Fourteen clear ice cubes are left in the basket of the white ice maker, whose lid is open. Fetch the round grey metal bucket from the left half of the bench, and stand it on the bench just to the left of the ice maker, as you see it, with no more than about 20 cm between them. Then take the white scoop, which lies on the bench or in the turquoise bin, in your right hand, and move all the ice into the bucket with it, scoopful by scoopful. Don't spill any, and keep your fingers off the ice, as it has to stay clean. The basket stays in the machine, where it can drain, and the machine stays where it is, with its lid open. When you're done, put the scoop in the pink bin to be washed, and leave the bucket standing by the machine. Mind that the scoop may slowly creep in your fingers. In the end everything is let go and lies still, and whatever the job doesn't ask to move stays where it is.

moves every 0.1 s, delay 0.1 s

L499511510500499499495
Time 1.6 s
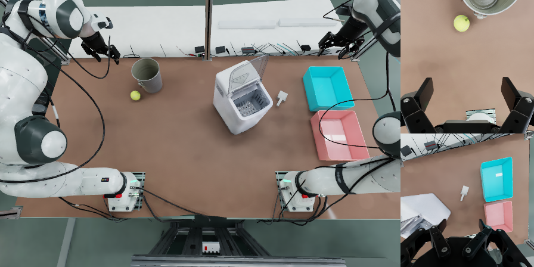C570 R646649398499600493598500478089e642592286 L383657399496600501599504485088e381591279

L498522520500498498495
L496532529500497496495
L497527526500497496500
L497528528500496496495
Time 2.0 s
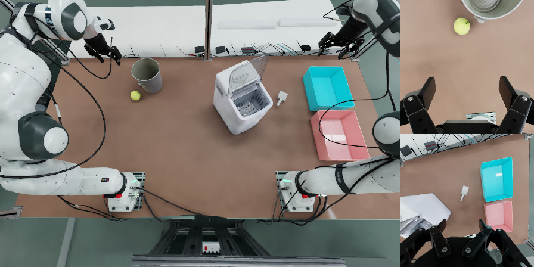C570 R646649398499600493598500478089e642592286 L382662403497600500599503486084e380592282

L498526531500496495495
L498527535500495494495
L499519529500496495500
L498522531500496495494
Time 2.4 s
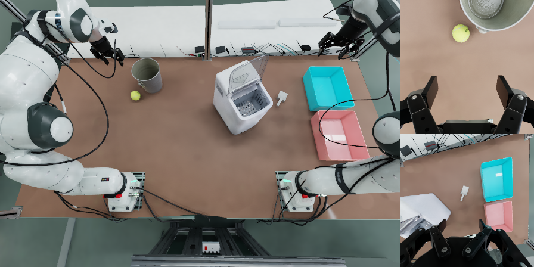C570 R646649398499600493598500478089e642592286 L381672410500600499599500489078e379595290

L499524533501495495494
L499528536501495495495
L499520529501496496500
L499522530501496495495
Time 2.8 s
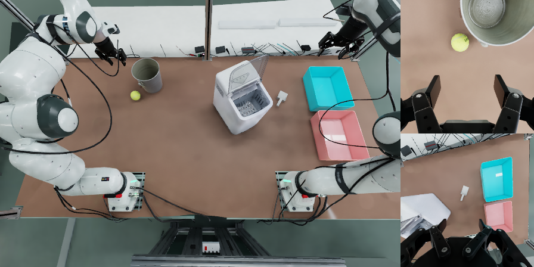C570 R646649398499600493598500478089e642592286 L380681417503600499600497492073e378599298

L499523533501495495495
L498527536501495494495
L498521530500496495500
L498524531500496496500
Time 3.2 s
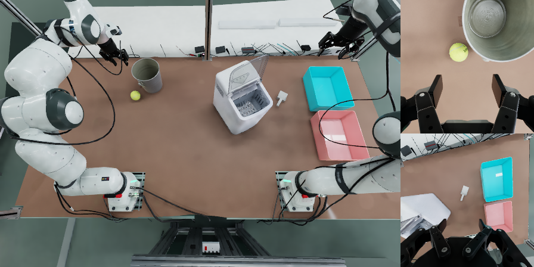C570 R646649398499600493598500478089e642592286 L379689424507600499600493495068e377604306

L499524531501496496500
L500524531501496496500
L500520526501496496500
L500518520501497496494
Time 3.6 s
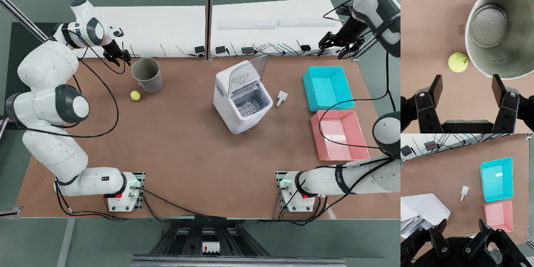C570 R646649398499600493598500478089e642592286 L379697431509600498600491498068e376610313

L501515515501498497495
L502513511501498498495
L503510509501498498500
L503508508502499498500
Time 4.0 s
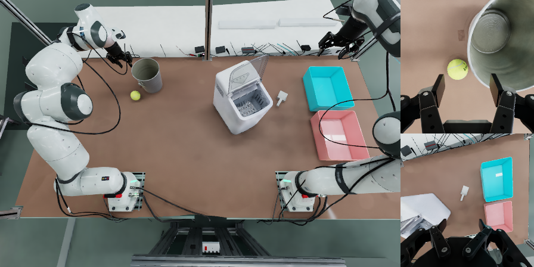C570 R646649398499600493598500478089e642592286 L378703434510599498599490499062e376614317

L504507508502499498500
L504507507
L504508505
L504507505
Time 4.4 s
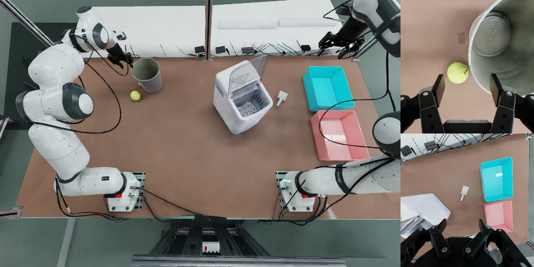C570 R646649398499600493598500478089e642592286 L378706435510599499599490499062e375615318

L504505504
L505502503
L505500503
L505499503
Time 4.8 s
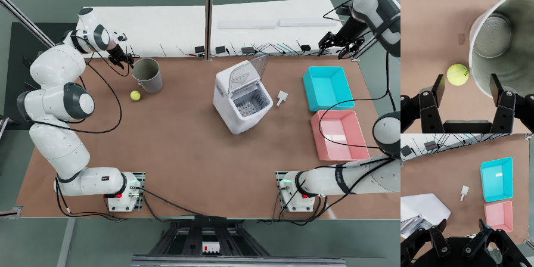C570 R646649398499600493598500478089e642592286 L378708436510599499599490499062e375616319

L504499503
L504499503
L503499502
L502499501
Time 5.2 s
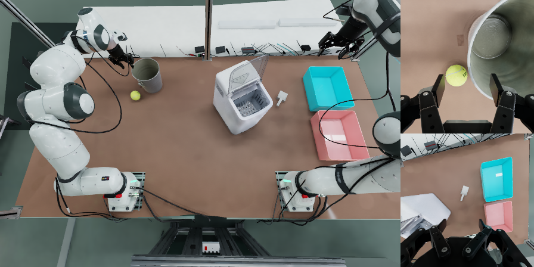C570 R646649398499600493598500478089e642592286 L379708436511599500599489500062e375616319

hold
hold
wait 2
L502513499
L503523499
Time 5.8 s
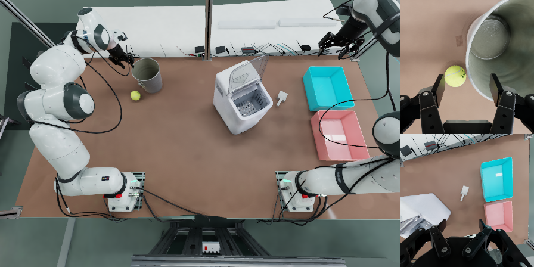C570 R646649398499600493598500478089e642592286 L379708437512599500599488500062e375616319

L503525499
L503527499
L503524500
L503520500
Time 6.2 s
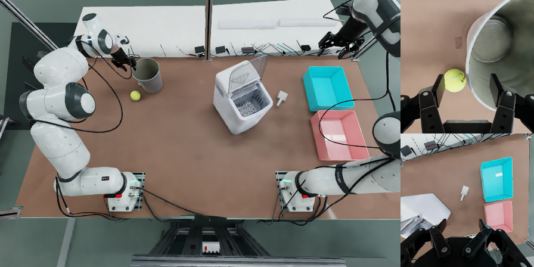C570 R646649398499600493598500478089e642592286 L380715436512599500599488500062e375617320

L502514499
L502511499
L502509499
L502509499
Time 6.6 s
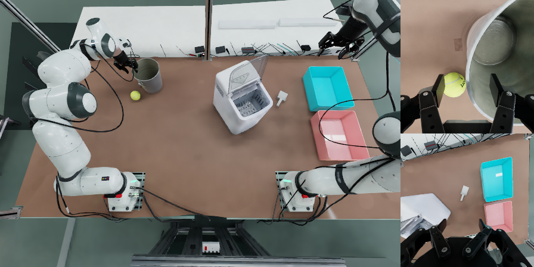C570 R646649398499600493598500478089e642592286 L381719437512599500599488500062e376618321

L502510499
L502511499
L502511499
L501508499
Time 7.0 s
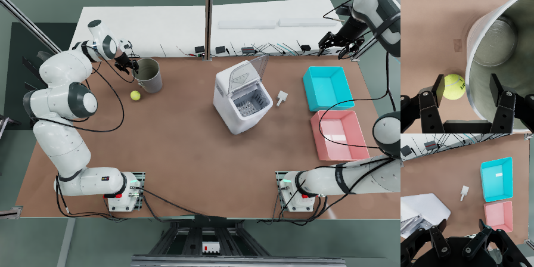C570 R646649398499600493598500478089e642592286 L381722436512599500599488500062e376619321

L501505499
L501503500
hold
hold
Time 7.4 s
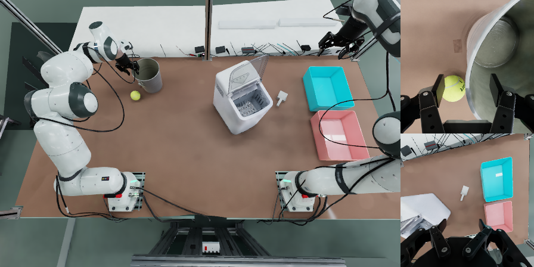C570 R646649398499600493598500478089e642592286 L381724436512599500599488500062e376619322

hold
hold
hold
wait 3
L499499500500500500460
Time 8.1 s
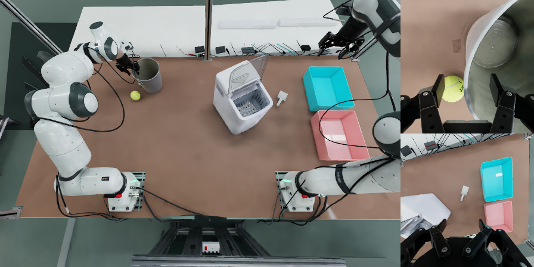C570 R646649398499600493598500478089e642592286 L382724436512599500599488500062e376620322

L499499500500500500460
L499499500500500500460
L499499500500500500460
L500499500500500500472
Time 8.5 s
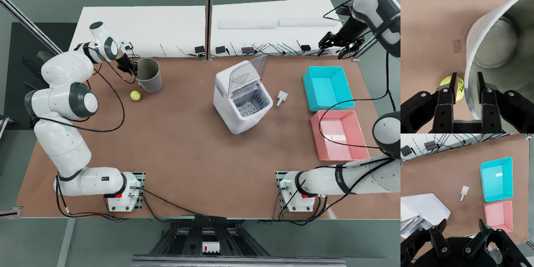C570 R646649398499600493598500478089e642592286 L381724436512599500599488500024e376620322

L500499500500500500480
L500499500500500500495
L500499499499500500495
hold
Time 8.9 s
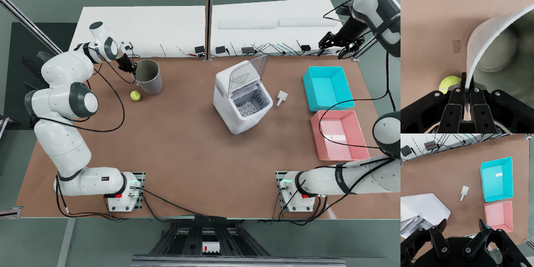C570 R646649398499600493598500478089e642592286 L382724437512599500599488500005e376620322

hold
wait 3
L501488498
L502477496
L510469490
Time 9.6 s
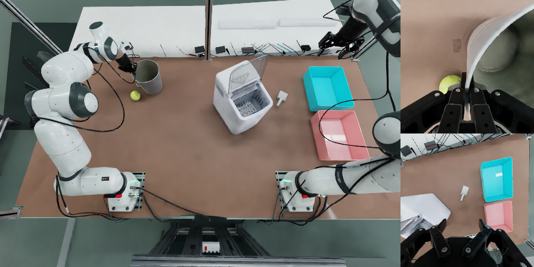C570 R646649398499600493598500478089e642592286 L382724436512599499599488500005e376619322

L518462483
L527464473
L533470464
L536476457
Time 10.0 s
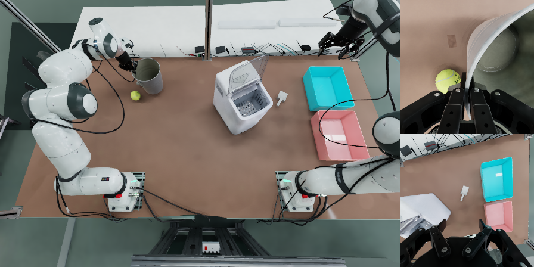C570 R646649398499600493598500478089e642592286 L386718434512599499599488498005e377616319

L536483454
L535487455502497500496
L534490456503497499496
L534490456503497499496
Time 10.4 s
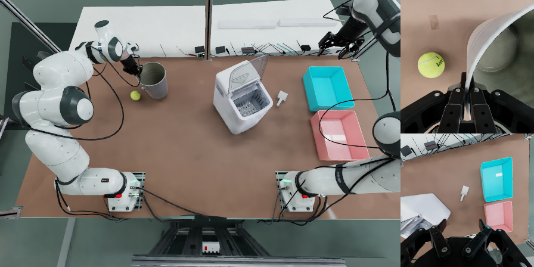C570 R646649398499600493598500478089e642592286 L396715422512599496599488498005e381608311

L534490456503497499496
L534489456504497500496
L526488466504497500496
L526488466504497500496
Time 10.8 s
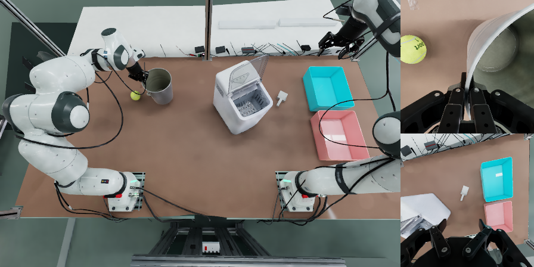C570 R646649398499600493598500478089e642592286 L406716411512599496599488498005e383603304

L527488465504497499496
L530489463504497499496
L525489469504497499496
R498514500502502499494 L526489467504497500496
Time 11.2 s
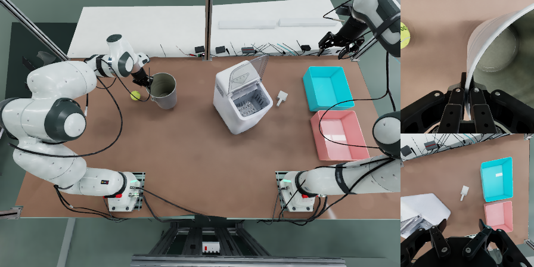C570 R646649398499600493598500478089e642592286 L414716402512599496599488498005e385599297

R496527499505503498494 L527489466504497500496
R494539498507505497495 L531489463504497499496
R494533493506504497500 L525489470504497499496
R494532487506504496495 L526489469504497499496
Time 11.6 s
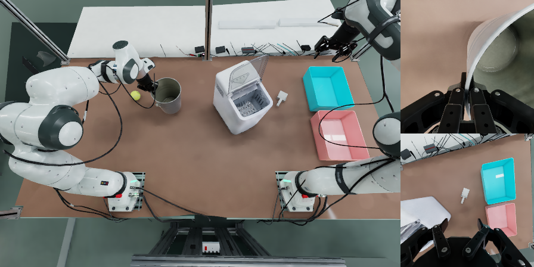C570 R645657401499600496597500476083e642592285 L422716393512599496599488498005e386596292

R494531486508505495494 L526489468504497499496
R494535486509506495495 L530489464504497499496
R495527485508504496500 L525489471504498500496
R496530485508504496495 L526489470504498500496
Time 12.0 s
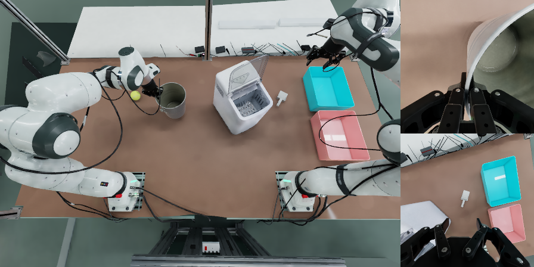C570 R643668401501600502596499471077e642591281 L430716384512599496599488499005e388594286

R496531486508505495494 L527489469505498500496
R496536487509506495495 L530490466505497499496
R496527487507504495500 L524489473505497499496
R495529487508504495495 L524489473505497499496
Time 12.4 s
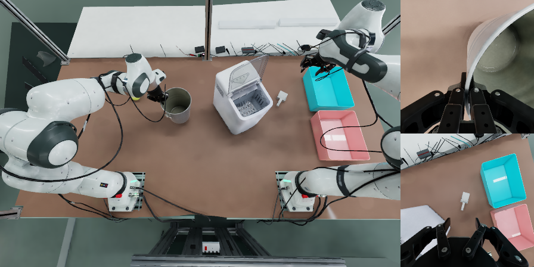C570 R642680400504600508594499467072e642590277 L438717375511599496599488498005e389593282

R495530489509505495494 L524489474505497499496
R494534489510505495495 L527490473504497499496
R494539488510506495494 L530492472504498499496
R493540487510506496495 L532493473505498499496
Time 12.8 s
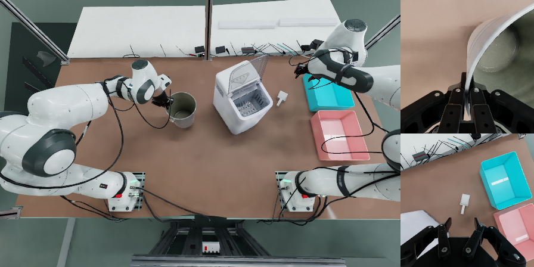C570 R640691400509598515593497463066e641589276 L446717367511599495599489499005e390592278

R493539488510506496495 L531493475505497499496
R493540489510505496494 L529495478505497499496
R493541491510505496494 L527497480505497499496
R493542493510505496495 L525499482505498499496
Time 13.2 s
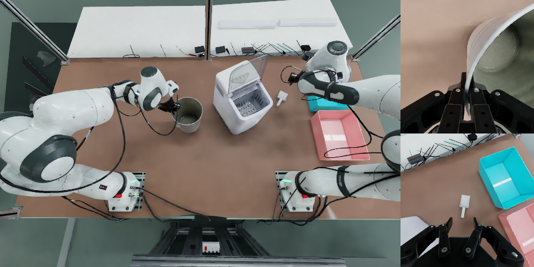C570 R638704397514596523590498457058e641590276 L455719359511599496599489499005e392592276

R493544496509506496495 L519500487505498499496
R494546497509506497495 L514501492504498499496
R494544499508505498494 L510501496504498499496
R495533500506504499500 L507500500504498499496
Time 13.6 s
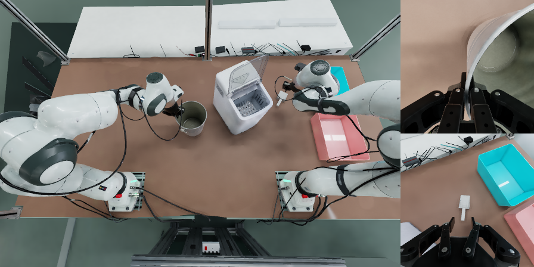C570 R636717396520593531588497452050e640590280 L460721354511599496599489499005e393592276

R496527500505503499494 L507500502504498499496
R496522501505503499495 L507501502504498499496
R497519502506503499495 L507501502504498499496
R497517502505502500500 L507501502504498499496
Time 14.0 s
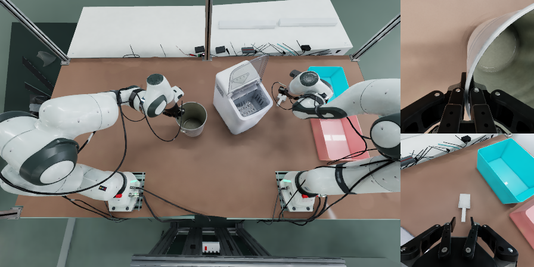C570 R635727395523591535586498449044e640592287 L460722354511599496599489499005e393592276

R498515502504502500500 L507500503504498499496
R499512503503501500500 L507499503504498499496
R499510504503501500500 L507498503504498499496
R498509505504501500500 L507498503504498499496
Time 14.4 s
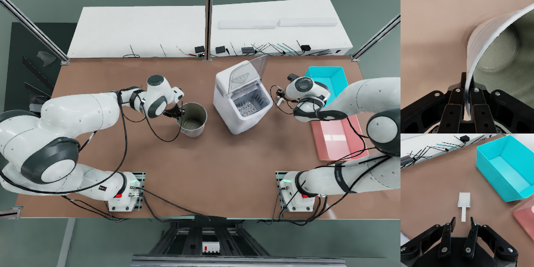C570 R634732394524590537585498447044e639593290 L461723354511599496599489499005e393592277

R498509506504501500500 L507498503504499499496
R497508506503501500500 L507498502504499499496
R497506506 L506498502504499499496
R497503507 L506498502504499499496
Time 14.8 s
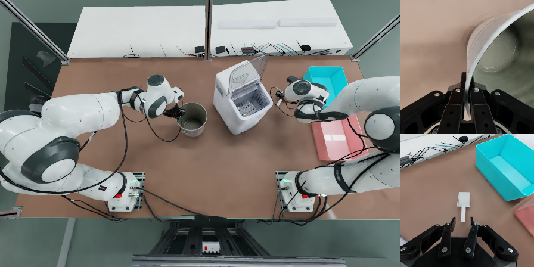C570 R634734394525589538584499446044e639594292 L461723354512599496599488499005e393592277

R497501507 L506498502504499499496
R498500506 L506497502504499499496
R498499506 L505497502503499500496
R498500505 L502497502
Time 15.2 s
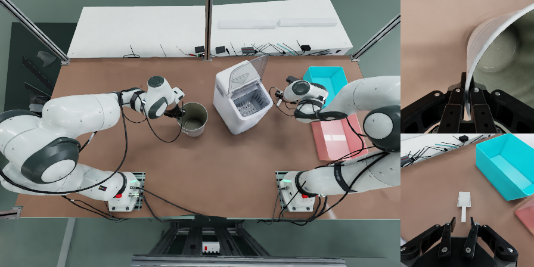C570 R634735394525589538584499446044e639595293 L462724354513599498599487500005e393592277

R498500504 L499497502
R499501503 L498497503
R499501502 L497498502
L498498501
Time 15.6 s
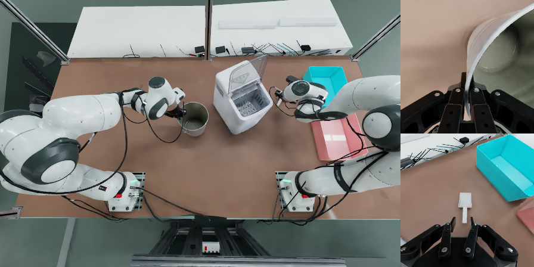C570 R634735395525589539584500446044e639595293 L463723354512599499599488500005e393592277

L498498501
L498498501
L498498501
L498498501
L498498501
L499498501
L499498500
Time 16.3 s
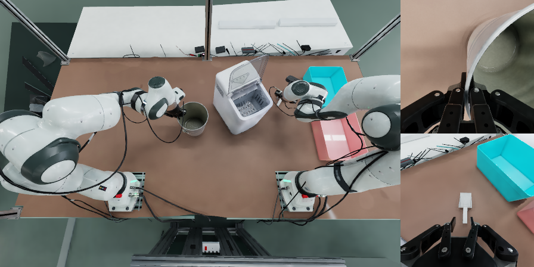C570 R634735396525589539584500446044e639595294 L463723354512599499599488500005e393592277

hold
hold
hold
hold
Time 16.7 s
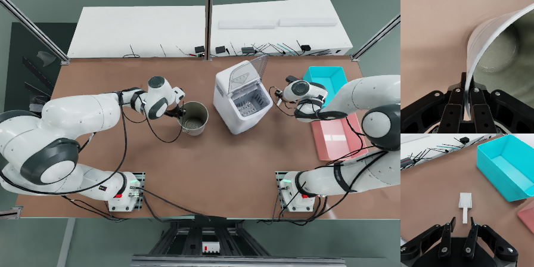C570 R634735396525589539584500446044e639595294 L462723355512599500599488500005e393592276

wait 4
L499500498500500500540
L499500498500500500540
L500500499500500500540
L499502498499500500526
